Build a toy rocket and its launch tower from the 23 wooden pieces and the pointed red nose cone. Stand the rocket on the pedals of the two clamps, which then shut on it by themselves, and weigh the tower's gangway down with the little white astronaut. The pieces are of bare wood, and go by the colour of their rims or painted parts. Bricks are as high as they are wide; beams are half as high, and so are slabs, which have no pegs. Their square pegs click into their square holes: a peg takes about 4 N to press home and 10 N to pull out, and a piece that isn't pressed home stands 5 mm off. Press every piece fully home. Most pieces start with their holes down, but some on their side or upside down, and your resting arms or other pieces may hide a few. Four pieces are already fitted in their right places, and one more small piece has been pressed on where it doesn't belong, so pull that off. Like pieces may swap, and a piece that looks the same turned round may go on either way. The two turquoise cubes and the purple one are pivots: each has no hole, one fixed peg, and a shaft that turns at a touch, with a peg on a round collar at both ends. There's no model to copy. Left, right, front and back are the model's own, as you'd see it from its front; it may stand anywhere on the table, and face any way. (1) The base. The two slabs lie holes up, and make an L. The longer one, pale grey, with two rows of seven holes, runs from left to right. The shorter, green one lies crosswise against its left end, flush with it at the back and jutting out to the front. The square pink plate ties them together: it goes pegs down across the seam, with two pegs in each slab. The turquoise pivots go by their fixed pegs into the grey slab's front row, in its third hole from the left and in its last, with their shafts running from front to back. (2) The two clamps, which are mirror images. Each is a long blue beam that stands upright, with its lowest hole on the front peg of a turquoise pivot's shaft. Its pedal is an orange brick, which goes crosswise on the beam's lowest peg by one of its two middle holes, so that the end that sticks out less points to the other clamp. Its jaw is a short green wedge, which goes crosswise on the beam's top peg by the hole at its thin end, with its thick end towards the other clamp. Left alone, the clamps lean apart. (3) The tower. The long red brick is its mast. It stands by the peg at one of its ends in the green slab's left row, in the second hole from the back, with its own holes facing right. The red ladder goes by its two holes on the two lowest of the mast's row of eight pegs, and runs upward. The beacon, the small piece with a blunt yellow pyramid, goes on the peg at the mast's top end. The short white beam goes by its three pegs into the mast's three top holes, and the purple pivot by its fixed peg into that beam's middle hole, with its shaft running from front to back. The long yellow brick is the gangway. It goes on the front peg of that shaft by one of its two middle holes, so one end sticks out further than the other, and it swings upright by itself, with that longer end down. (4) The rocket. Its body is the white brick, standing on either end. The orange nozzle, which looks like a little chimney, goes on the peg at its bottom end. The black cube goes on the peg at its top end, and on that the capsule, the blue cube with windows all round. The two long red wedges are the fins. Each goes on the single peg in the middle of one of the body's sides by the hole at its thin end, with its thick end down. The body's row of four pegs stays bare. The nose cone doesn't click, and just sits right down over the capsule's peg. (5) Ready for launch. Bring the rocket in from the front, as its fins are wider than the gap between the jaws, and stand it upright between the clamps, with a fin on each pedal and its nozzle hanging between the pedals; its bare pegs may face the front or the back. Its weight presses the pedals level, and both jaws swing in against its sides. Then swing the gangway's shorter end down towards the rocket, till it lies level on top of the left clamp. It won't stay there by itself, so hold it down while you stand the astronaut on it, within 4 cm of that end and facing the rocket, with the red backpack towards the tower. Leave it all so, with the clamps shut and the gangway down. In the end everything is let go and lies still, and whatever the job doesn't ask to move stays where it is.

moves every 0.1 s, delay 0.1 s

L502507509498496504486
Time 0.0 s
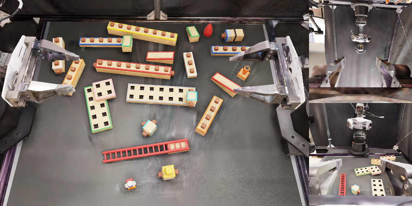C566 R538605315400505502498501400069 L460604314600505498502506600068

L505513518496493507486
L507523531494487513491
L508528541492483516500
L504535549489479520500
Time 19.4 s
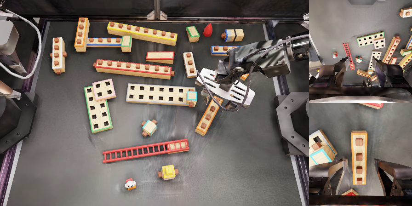C566 R545666323502600500414502551047 L429612312532595500500500600049

hold
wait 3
R499509499
R500516499500499500500
R501521499
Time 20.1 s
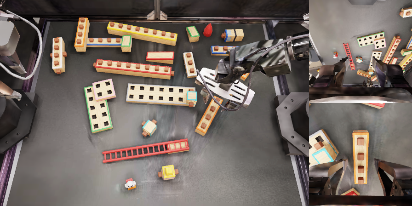C566 R543666324500600500414500551047 L429612312531595500501500600049

R505522498
R506521498
R507519498
R508517498
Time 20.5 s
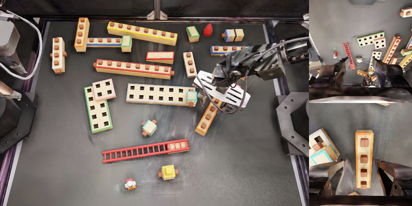C566 R542670324499600500414499551047 L429612312532595500501500600049

R508517498
R508517499
R508516498
R509513498499499497500
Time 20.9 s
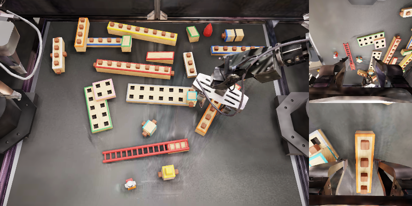C566 R542674324499600500414499551047 L429612312532595500501500600049

R509510498499499497500
R508509498
R508508498
R508508498
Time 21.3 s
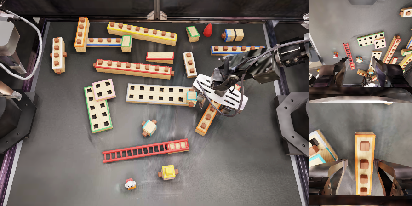C566 R542675324498600500414498551047 L429612312532595500501500600049

R509508498499500497500
R506506499
R503503499
R502502500
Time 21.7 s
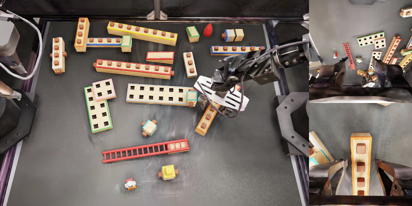C566 R544676323500600499414501551047 L429612312532595500501500600049

R502501500
hold
hold
hold
R500500500500500500460
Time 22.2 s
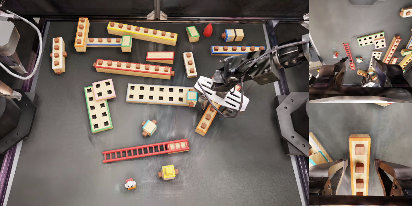C566 R544677323501600499414501551047 L429612312532595500501500600049

R500500500500500500460
R500500500501500500468
R500500500500500500470
R500500500500500500470
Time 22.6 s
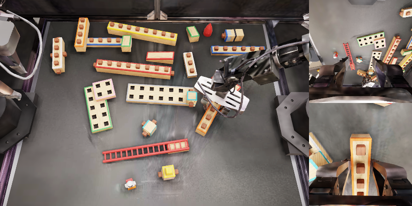C566 R544677323501600499414501551031 L429612312532595500501500600049

R500500500500500500470
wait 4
R499488500
R498477501
R495459507501498501490
R490445514501496503490
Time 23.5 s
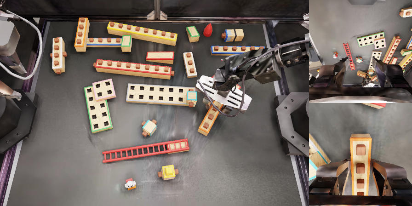C566 R546673323504600499414504550031 L429612312531595500501500600049

R487451538500491503490
R487464558500486503490
R491479573501485503490
R496489576501484502490
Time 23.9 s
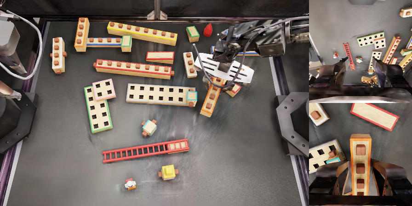C566 R544660337503600499407503537031 L429612312531595500501500600049

R503496576501484501490
R507497576501484502490
R513500571501486502490
R516501566501487502490
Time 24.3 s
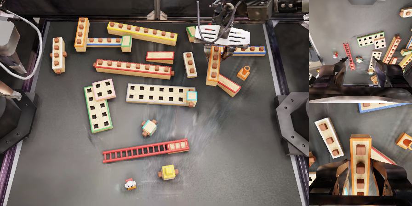C566 R547660363502600498401503515031 L429612312531595500501500600049

R514508552501490502490
R510513542501492502490
R504516528502495502490
R500515520502497503490
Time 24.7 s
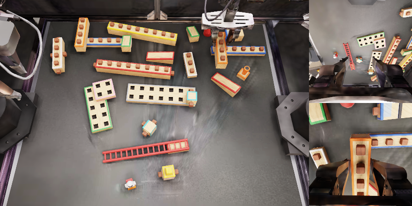C566 R554666379503600497400503503031 L429612312531595500501500600049

R496507512502498503490
R496501507
R496497504
R495495503
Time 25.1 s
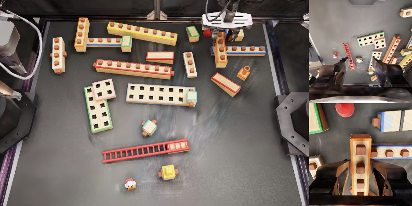C566 R555669382502600498400502501031 L429612312531595500501500600049

R495495504
R496496503
R497495504
R497497502
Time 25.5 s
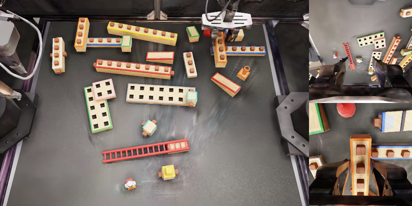C566 R554669382501600498400501501031 L429612312531595500501500600049

R498497502
R499498501
R499498501
R499498501
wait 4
R501498500
R501498501
R501498501
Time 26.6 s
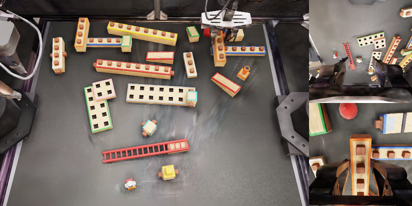C566 R554669383501600499400501501031 L429612312531595500501500600049

R501497502
R500499501
R499499501
R499500501
R499501501
R499502501
R500502501
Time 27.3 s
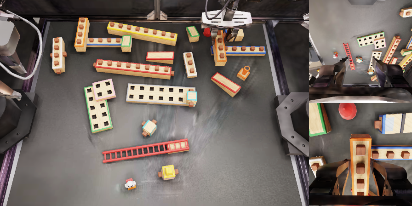C566 R554669383501600499400501501031 L429612312531595500501500600049

R500503500
R500503500
R501503500
R501504499
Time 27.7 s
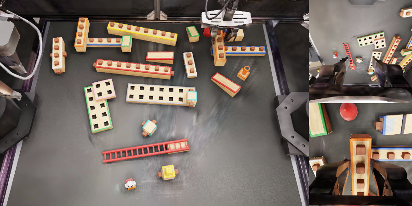C566 R554669384500600499400500500031 L429612312531595500501500600049

R501504499
R501504499
R501505498
R502505498
R502505499
R502505498
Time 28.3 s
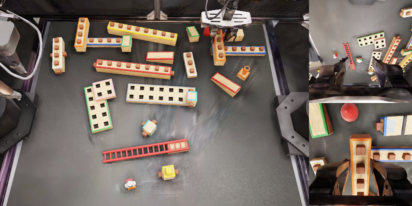C566 R553669384499600500400499500031 L429612312531595500501500600050

R502506497
R502506498
R502506498
R502504499
R501503499
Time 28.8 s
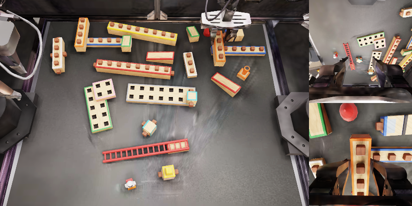C566 R554670384500600499400500501031 L429612312531595500501500600050

R500504499
R500503499
R501502499
hold
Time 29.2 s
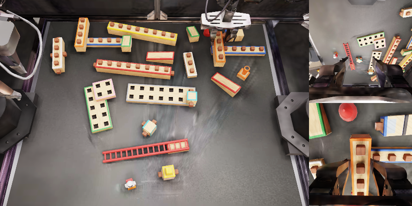C566 R554671384500600499400500501031 L429612312531595500501500600050

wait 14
R500502499500500499490
R501504498500501498490
R501505498
R500506497499500499490
R501507497
R501509495498500498490
